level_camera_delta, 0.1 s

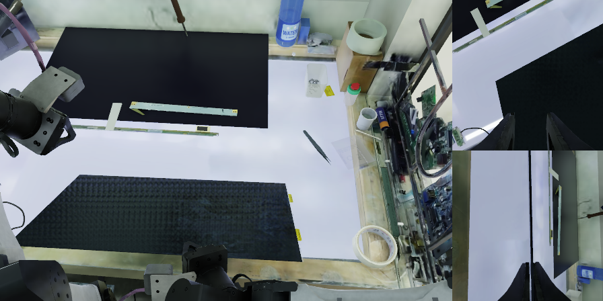R -66 640 208, -44 51 74, 2 -82 57, 2. L -279 498 365, 20 89 41, 86 5 -52, 23. Camera 804, 0 84 55, 100 0 0

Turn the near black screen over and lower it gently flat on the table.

R509456499476500498498 L501460478519520516494
